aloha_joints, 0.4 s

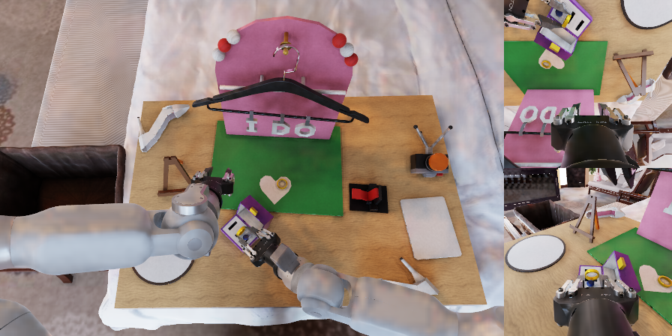R joints -13 50 -59 118 61 -26 28, 392 106 132, 47 65 -59, 82 -57 4, 31. L joints -55 -38 95 -129 43 5 64, 503 172 286, 70 4 -72, -6 100 0, 39. Camera 167 26 1077, 40 8 -91, 14 -99 -2
[-0.959, -0.664, 1.660, -2.253, 0.754, 0.079, 1.125, 0.39, -0.229, 0.870, -1.028, 2.060, 1.068, -0.452, 0.485, 0.31]

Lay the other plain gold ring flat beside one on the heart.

[-1.058, -0.443, 1.671, -2.287, 0.757, -0.123, 1.094, 0.38, -0.081, 0.779, -1.113, 2.137, 1.016, -0.498, 0.395, 0.20]
